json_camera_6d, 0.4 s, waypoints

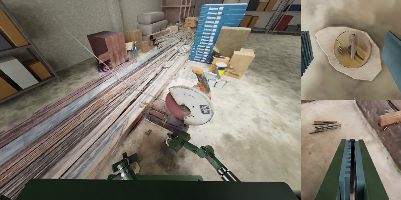R 152 286 837, -51 -8 86, 78 -46 42, 3. L -160 434 728, -11 47 88, 90 -32 28, 59. Base. Camera 939, -3 -72 -70
{"right": {"position": [0.152, 0.286, 0.837], "rotation": [-0.357, -0.884, -0.300, 0.782, -0.459, 0.422], "gripper": 0.003}, "left": {"position": [-0.160, 0.434, 0.728], "rotation": [-0.416, -0.823, 0.386, 0.903, -0.324, 0.282], "gripper": 0.059}, "base": [0.000, 0.000, 0.000]}

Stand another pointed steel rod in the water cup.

{"right": {"position": [0.154, 0.294, 0.840], "rotation": [-0.329, -0.892, -0.312, 0.788, -0.441, 0.431], "gripper": 0.000}, "left": {"position": [-0.160, 0.435, 0.728], "rotation": [-0.416, -0.823, 0.387, 0.903, -0.324, 0.283], "gripper": 0.060}, "base": [0.000, 0.000, 0.000]}
